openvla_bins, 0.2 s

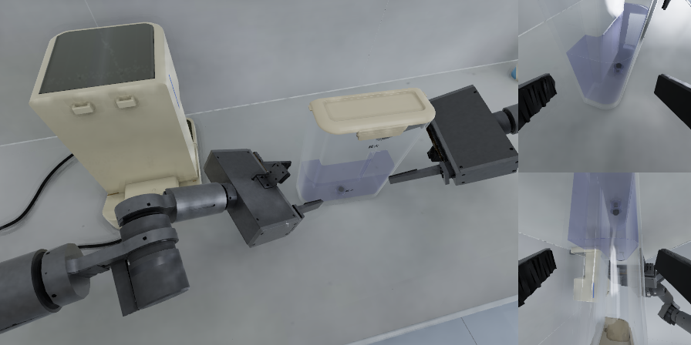R 249 -32 543, -87 28 41, 1 83 -55, 96. L 77 23 546, 75 -8 66, 51 71 -49, 95. Camera 545, 0 -56 -83

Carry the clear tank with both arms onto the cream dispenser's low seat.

129 130 132 128 132 135 255 129 126 130 128 129 129 254
